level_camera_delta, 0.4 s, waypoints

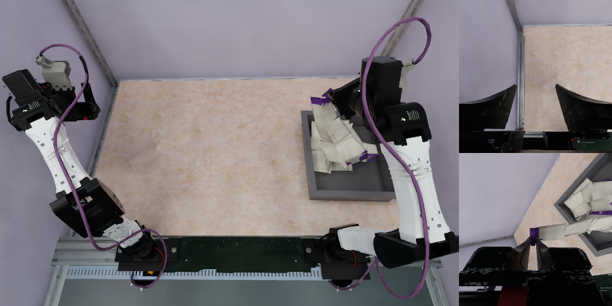R 257 566 497, 5 54 84, 50 72 -48, 11. L -464 649 534, 0 59 81, 100 0 0, 89. Camera 947, -3 87 50, 100 3 0

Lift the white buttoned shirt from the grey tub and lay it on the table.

R482498512501492502489
